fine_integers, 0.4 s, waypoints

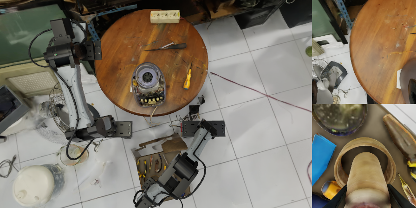R -290 22 -138, 0 1 -100, 63 78 0, 39. L 284 272 306, 48 0 -88, 0 -100 0, 98. Camera -89 2 1104, 19 0 -98, -1 -100 0
-29038,2239,-13835,-10433,-29616,-79,3946,28382,27242,30611,30430,25,7732,9808

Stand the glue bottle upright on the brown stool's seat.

-28487,1706,-14177,-10522,-29711,40,2559,28395,27216,30625,30418,7,7743,9765
